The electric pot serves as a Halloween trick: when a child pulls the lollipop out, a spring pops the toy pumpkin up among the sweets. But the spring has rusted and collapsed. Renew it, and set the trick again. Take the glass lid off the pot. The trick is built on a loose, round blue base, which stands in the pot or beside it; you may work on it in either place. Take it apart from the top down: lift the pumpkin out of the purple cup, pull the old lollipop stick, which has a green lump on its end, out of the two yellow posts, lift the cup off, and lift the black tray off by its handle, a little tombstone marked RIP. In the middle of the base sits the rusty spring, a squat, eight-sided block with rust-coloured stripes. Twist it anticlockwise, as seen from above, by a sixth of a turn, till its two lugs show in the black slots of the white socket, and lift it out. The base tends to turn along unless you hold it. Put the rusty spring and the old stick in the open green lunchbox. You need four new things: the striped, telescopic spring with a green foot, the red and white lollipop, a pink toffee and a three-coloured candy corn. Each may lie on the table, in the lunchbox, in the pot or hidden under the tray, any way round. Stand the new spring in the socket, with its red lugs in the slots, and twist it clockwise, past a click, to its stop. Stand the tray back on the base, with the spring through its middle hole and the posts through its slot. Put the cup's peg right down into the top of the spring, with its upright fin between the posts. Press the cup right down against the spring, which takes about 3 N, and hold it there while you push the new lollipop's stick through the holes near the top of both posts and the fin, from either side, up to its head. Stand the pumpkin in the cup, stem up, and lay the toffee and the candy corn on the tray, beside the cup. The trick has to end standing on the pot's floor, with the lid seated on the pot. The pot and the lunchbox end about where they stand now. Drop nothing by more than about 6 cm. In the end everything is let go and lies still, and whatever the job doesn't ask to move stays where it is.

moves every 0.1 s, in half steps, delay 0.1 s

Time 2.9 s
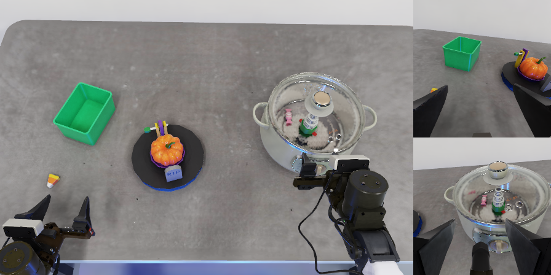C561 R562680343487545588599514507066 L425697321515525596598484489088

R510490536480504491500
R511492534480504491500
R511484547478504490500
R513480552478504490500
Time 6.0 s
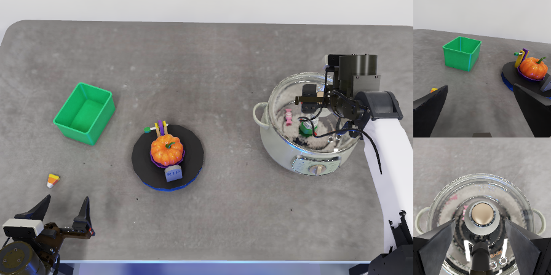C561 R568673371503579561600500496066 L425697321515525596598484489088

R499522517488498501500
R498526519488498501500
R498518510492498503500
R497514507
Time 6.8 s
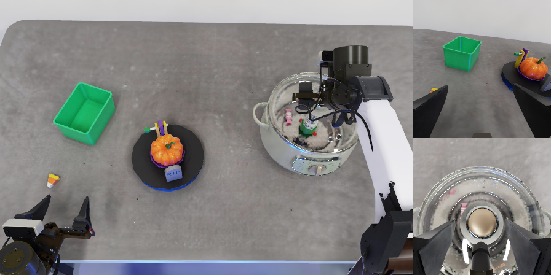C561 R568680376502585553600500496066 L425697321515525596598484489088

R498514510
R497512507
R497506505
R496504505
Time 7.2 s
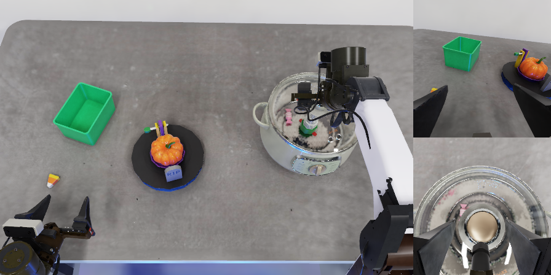C561 R568682377502585553600500496066 L425697321515525596598484489088

R496502503500498500460
R496502503500498500460
R496500503500500500460
R493500501501498503460
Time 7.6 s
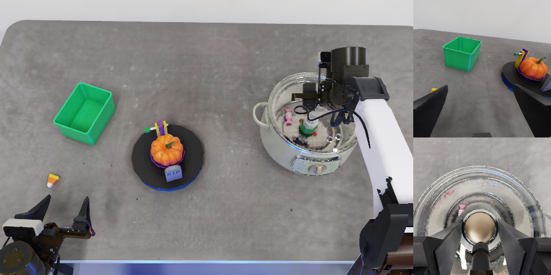C561 R569682377503585553600499496046 L425697321515525596598484489088

R493502501501498503460
R495500502501498503460
R495500502
R495500502
R495500502
R495500502
R495500502
R496500500
hold
R496500500
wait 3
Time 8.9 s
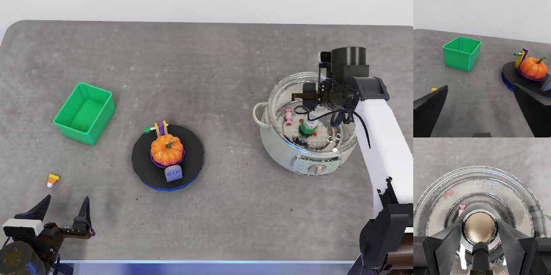C561 R569682377502584554600499496046 L425697321515525596598484489088

hold
R498474499
R498446499
R514444474
R541450451506504492490
R557460445506508487490
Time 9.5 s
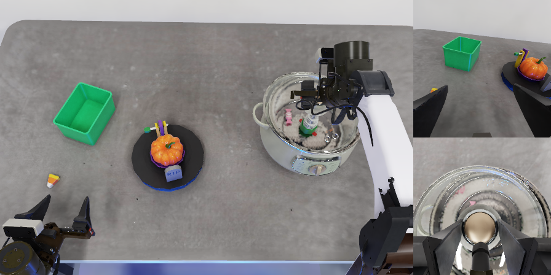C561 R566678374494586551600506501046 L425697321515525596598484489088

R563468445507510485490
R558474446509506486490
R558474441508506488490
R548472463510506489490
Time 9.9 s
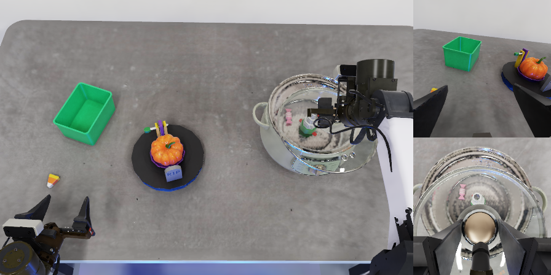C561 R573677362496587549600505499046 L425697321515525596598484489088

R547474460510506489490 L510498507495508502460
R552478449510504489490 L519498516491516505460
R560476437508506488490 L526488521492522507460
R548476458507506485490 L519484516497518505473
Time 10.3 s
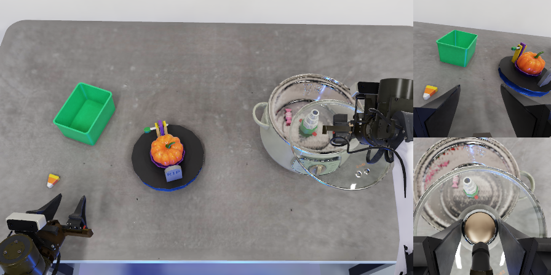C561 R579676352496586551600506499046 L428698323521532593597484484049

R553478463506504487490 L519486516497518505486
R563480459507502490490 L523490517492520507500
R577480448506504487490 L524488520491522509500
R556482464504504486490 L517490515497516507500
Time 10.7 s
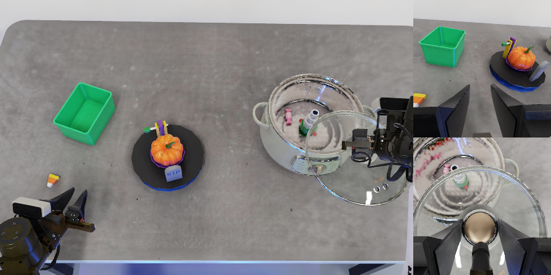C561 R587676343496586552600505498046 L432697326531538587595485473029

R556484471503502488490 L518494513496518505500
R567484469505502489490 L520494514493522506500
R586486463503504488490 L524490515490524507500
R564486472501502487490 L517494510493518506500
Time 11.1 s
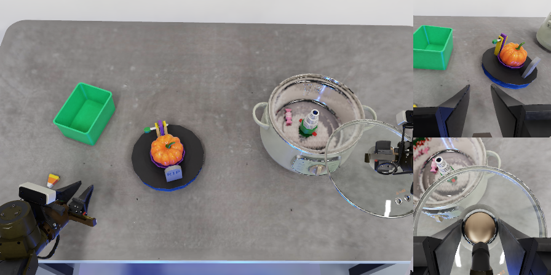C561 R598676337498585552600505497046 L435696329540543581592486463029

R550504477502498490490 L523498513492518507500
R552520478504498491490 L531498519491520509500
R565534475502502490490 L536494523492524512500
R549516485501502487490 L522496515494516508500
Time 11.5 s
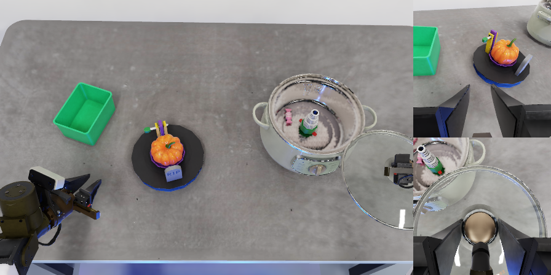C561 R607681332497585552600505497046 L440695332547550573587488453029

R529524496503500488490 L521498512494516508500
R518542499504500491490 L526500514491520509500
R521558497502502490490 L529498518490524511500
R522534499503502488490 L520500509494518508500
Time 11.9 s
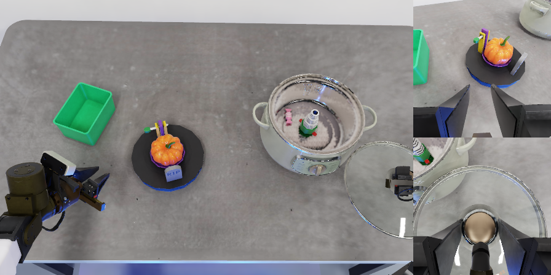C561 R610691330497585552600505498046 L444694336551556565582490444029

R522532504503502488490 L524498509492520507500
R520544505503502488490 L530498516489526510500
R519548502502504490490 L530498516490526511500
R519544502502504490490 L533500515491530515500
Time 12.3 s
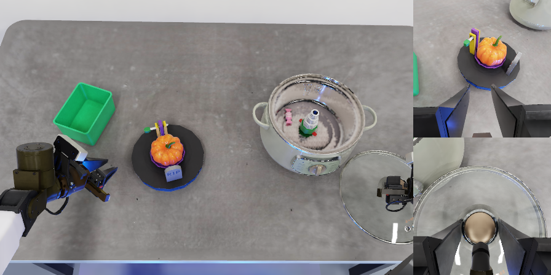C561 R610702330497585552600505498046 L448693339556562555575491434029

R522540506503502488490 L539500520489534519500
R521536507503502488490 L544498523488538521500
R519532507502504490490 L543502522487538523500
R520516505502504490490 L544502525489536524500
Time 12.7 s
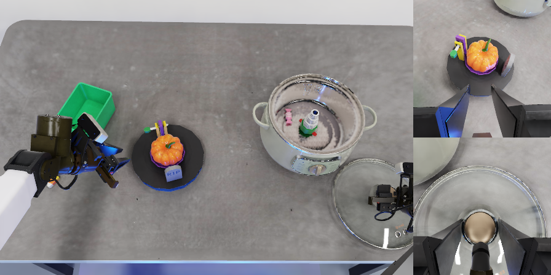C561 R610713330497585553600504499046 L456691345558572538560494420029

R519508502500504491490 L545502527489536524500
R513504495496504494490 L540502523491536524500
R510502493495506496490 L533506515493536525500
R509500491495506496521 L529506513494538526500
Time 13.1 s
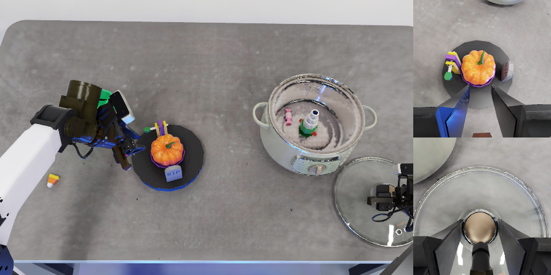C561 R611714332500583555600501500046 L465690352554581522541498409029

R509500491495506497521 L530506516494538526500
R510500489495506497517 L532506517494538526500
R513504486492506494500 L533506515493538525500
R511490476494506495500 L519510502492524516500
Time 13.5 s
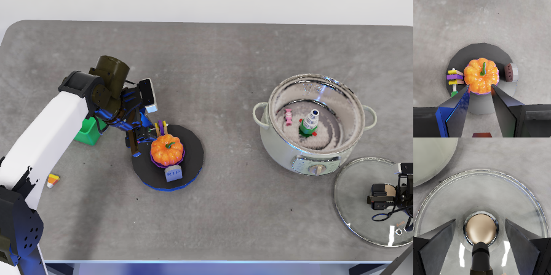C561 R611714332499583556600501499065 L472689358545589510518502402029

R506474472495504497500 L502512490493512510500
R502466472 L495508491496504505500
R498472475 L498508495
R497480479 L500510496
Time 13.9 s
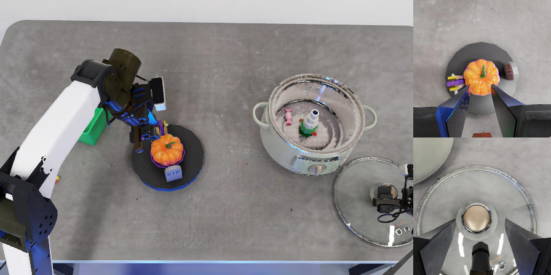C561 R613709328502584554600500496065 L473689358541591506511502401029

R497482488 L500510496
R498482495 L500508496
R499484497 L500506496
R499486497
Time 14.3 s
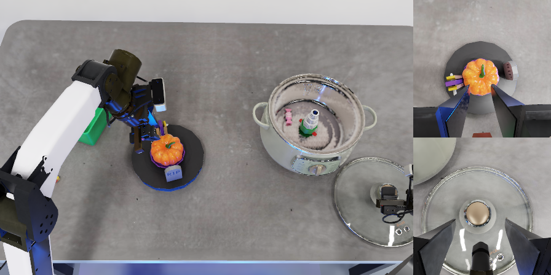C561 R612705326502584554600500496065 L473690358541591505510501401029

R499484497
R501484498
R499490497
R499496497
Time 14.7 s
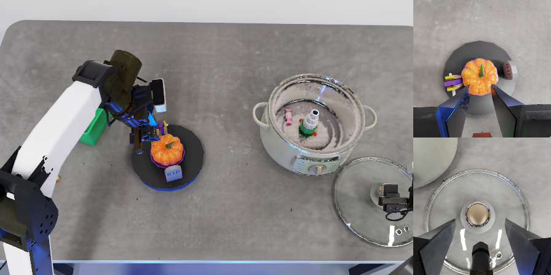C561 R612702326502584554600500496065 L473690357541591504510500401029

hold
hold
hold
hold
L512520503500506500500
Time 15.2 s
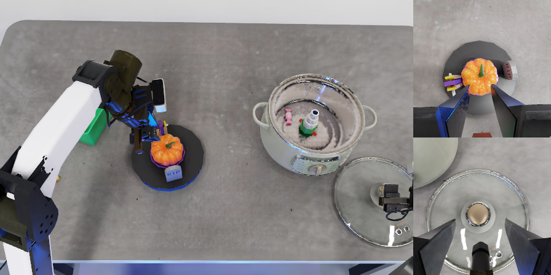C561 R612702326502585553600500496065 L473690357541591504510500401029

L522536504500512500500
L521530503500510500500
L518522504501506498500
L515520505
